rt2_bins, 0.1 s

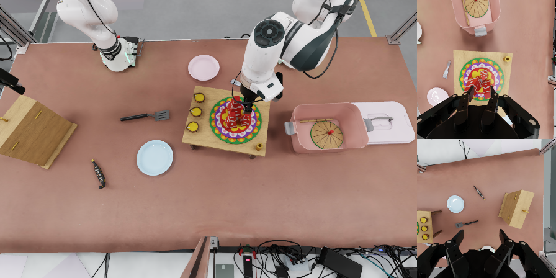R 515 -578 514, 0 3 -100, -12 -99 -3, 89. L 476 163 329, -1 0 -100, 99 -13 -1, 45. Camera 869 35 1046, -34 -2 -94, 0 100 -2

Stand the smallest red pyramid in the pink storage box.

0 128 128 128 128 128 128 0 128 129 128 128 128 113 127
